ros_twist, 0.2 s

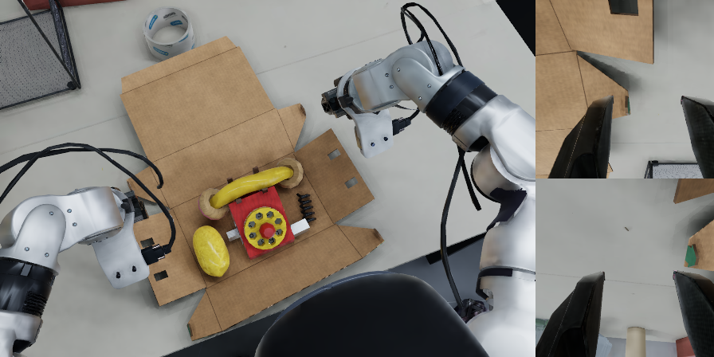R 391 -192 80, 44 -3 -90, -5 100 -6, 39. L 330 174 75, 30 0 -95, 1 100 1, 39. Camera 94 45 674, 34 -13 -93, -36 -93 0

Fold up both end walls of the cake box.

right_twist: {linear: {x: -0.202, y: -0.032, z: -0.033}, angular: {x: 0.30, y: 0.58, z: 0.48}}
right_gripper: {position: 0.040}
left_twist: {linear: {x: -0.166, y: 0.026, z: -0.093}, angular: {x: -0.67, y: 0.48, z: 0.07}}
left_gripper: {position: 0.040}
